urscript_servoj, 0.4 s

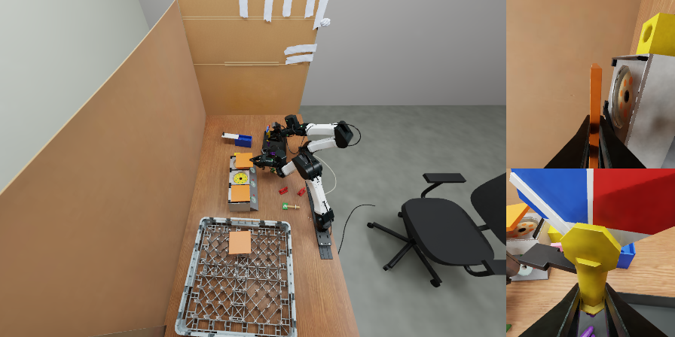R joints -36 45 18 -3 -32 -16, 266 -335 160, 90 -2 -43, -3 -100 -1, 23. L joints -59 133 67 67 -51 85, 389 -142 149, 99 -14 1, 0 -11 -99, 8. Camera 379 622 1060, 0 -61 -79, -100 0 0
servoj([-0.6235, 0.7795, 0.3137, -0.0600, -0.5515, -0.2878]) # right
rq_move(191) # right
servoj([-1.0321, 2.3161, 1.1699, 1.1623, -0.8884, 1.4798]) # left
rq_move(233) # left

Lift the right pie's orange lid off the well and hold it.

servoj([-0.6895, 0.7887, 0.2988, -0.0526, -0.6317, -0.3489]) # right
rq_move(255) # right
servoj([-1.0459, 2.3582, 1.2048, 1.1737, -0.8998, 1.4741]) # left
rq_move(255) # left
